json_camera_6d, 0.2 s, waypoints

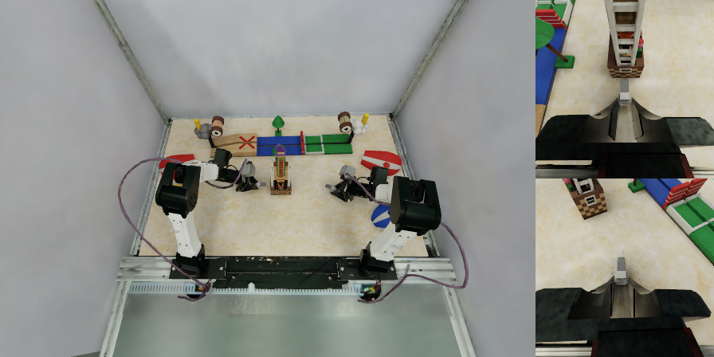R 283 48 1054, -78 -16 61, 49 -77 41, 24. L -49 30 1070, 92 19 34, 0 87 -49, 24. Camera 972, -4 -49 -87
{"right": {"position": [0.283, 0.048, 1.054], "rotation": [-0.402, -0.613, -0.680, 0.485, -0.772, 0.410], "gripper": 0.024}, "left": {"position": [-0.049, 0.030, 1.070], "rotation": [0.386, -0.457, -0.801, 0.001, 0.869, -0.495], "gripper": 0.024}}

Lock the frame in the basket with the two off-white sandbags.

{"right": {"position": [0.283, 0.042, 1.045], "rotation": [-0.403, -0.611, -0.681, 0.485, -0.774, 0.407], "gripper": 0.000}, "left": {"position": [-0.049, 0.030, 1.070], "rotation": [0.386, -0.457, -0.801, 0.001, 0.869, -0.495], "gripper": 0.000}}
